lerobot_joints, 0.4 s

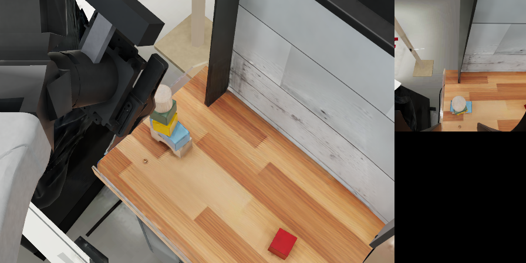R joints 44 67 58 -44 31 34, 248 147 196, 73 -2 -68, -2 -100 1, 52. Camera 85 -124 773, 29 29 -91, 70 -72 0
{"j1.pos": 44.0, "j2.pos": 67.4, "j3.pos": 58.1, "j4.pos": -43.7, "j5.pos": 31.1, "j6.pos": 34.2, "grip.pos": 70}

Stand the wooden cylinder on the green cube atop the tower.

{"done": true}
